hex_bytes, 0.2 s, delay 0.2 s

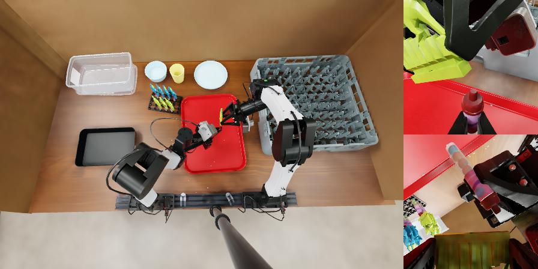R 94 732 306, -86 45 -24, -6 -56 -83, 54. L 76 775 271, 86 19 47, 47 2 -88, 10. Camera 895, 0 95 31, 100 0 0

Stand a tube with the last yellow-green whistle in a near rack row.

80080080080080080092181780E8057FA80B80EF41
